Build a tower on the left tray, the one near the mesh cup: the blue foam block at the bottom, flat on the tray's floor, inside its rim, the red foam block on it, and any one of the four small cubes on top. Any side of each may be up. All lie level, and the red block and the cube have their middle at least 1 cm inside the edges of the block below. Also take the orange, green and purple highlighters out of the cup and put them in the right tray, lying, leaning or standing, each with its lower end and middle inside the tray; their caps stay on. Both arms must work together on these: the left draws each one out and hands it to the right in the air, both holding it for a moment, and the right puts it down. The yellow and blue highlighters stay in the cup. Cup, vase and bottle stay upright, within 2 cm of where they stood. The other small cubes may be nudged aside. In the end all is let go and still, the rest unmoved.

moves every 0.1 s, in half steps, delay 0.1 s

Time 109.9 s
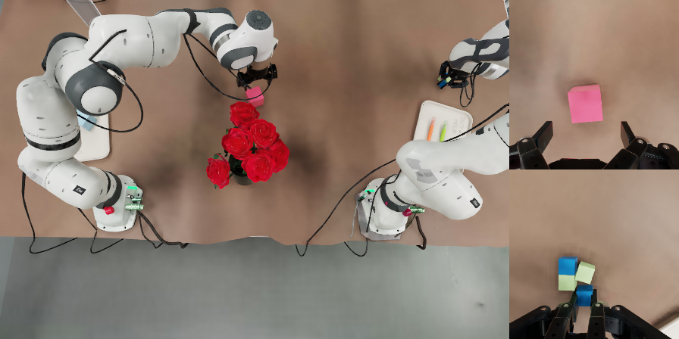C577 R706778410500600500557500418020e669634329 L502751393499600499597502526089e404639341

L488582510501482498500
L498580512503484495500
L505576512503490495500
L512564511503494495500
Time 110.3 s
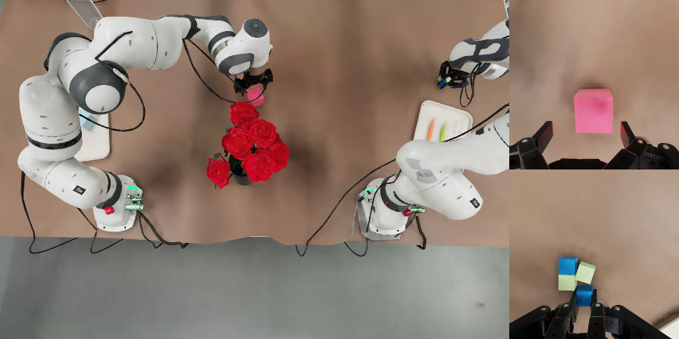C577 R706778410500600500557500418020e669634329 L498761393498600498594503534089e405641343

L515554510503498495500
L518542509505500496500
L518538509505500496500
L517534511505500496500
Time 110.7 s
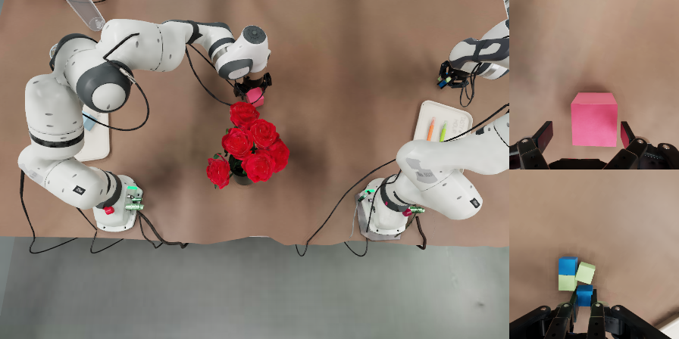C577 R706778410500600500557500418020e669634329 L498767393498600498594503534089e406644344

L517532511505500496500
L514532512505500496500
L514532512505500496500
L517530511505500496500
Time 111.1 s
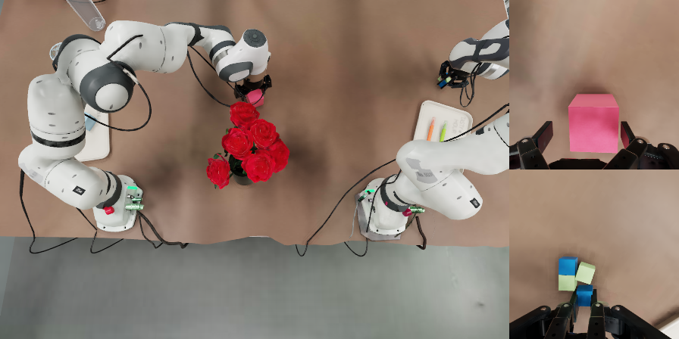C577 R706778410500600500557500418020e669634329 L498770393498600498594503534089e407645345

L517524511
L517518511
L517514511503498495460
L516512513503498495460
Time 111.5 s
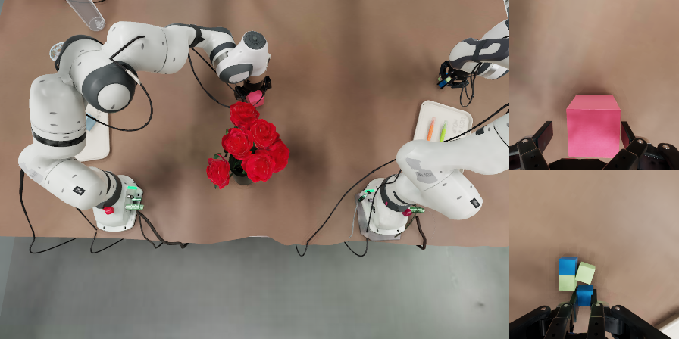C577 R706778410500600500557500418020e669634329 L499771393498600499594502534085e407646345

L513510509502500496460
L511508506501500498460
L507504504501500498460
L507502504501500498460
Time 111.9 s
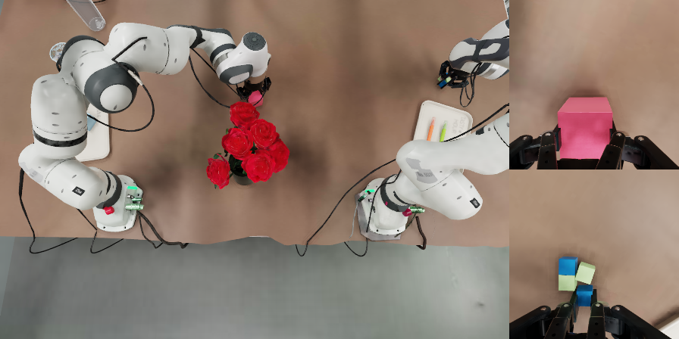C577 R706778410500600500557500418020e669634329 L500772394499600500594501534057e408647345

L505500503500500500460
L504500502500500500460
hold
hold
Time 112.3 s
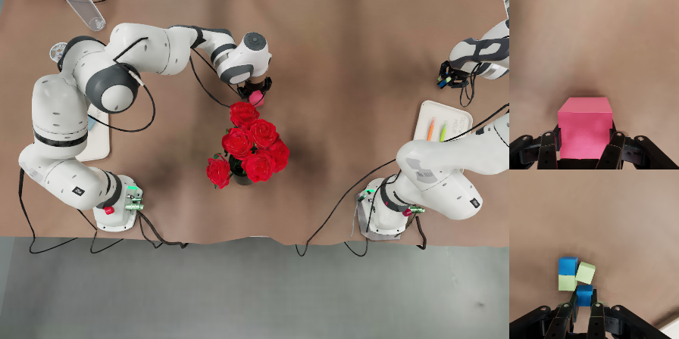C577 R706778410500600500557500418020e669634329 L500772394500600500594500534057e408647345

hold
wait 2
R500478500 L498476499
R500456500 L498454499
R487418500500496500490 L488420496
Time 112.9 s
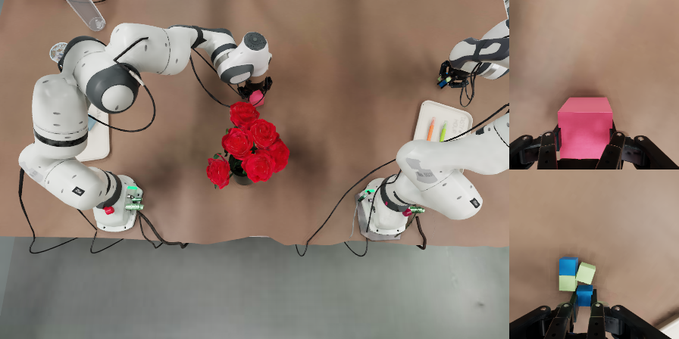C577 R706777410499600500557501418020e667633328 L501772395500600501594499535057e408646345

R473384495498490499490 L476392490499498502490
R445382489498482499490 L450390483496496503490
R424396480496476498490 L427400475494494503490
R418424470496476498490 L414424470494494503490
